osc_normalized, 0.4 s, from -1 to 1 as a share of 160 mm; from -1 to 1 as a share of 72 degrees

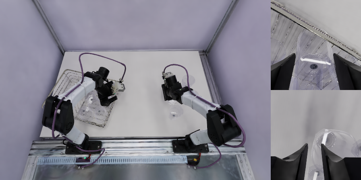R 302 -199 75, 59 8 -81, 22 -97 6, 28. L 269 181 95, 7 -31 -95, -96 -27 2, 73. Camera -177 5 960, 51 0 -86, -1 -100 -1

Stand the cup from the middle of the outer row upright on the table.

[0.015, 0.002, 0.382, 0.059, -0.151, -0.007, 0.34, 0.009, 0.006, 0.055, -0.004, -0.027, 0.008, 0.29]
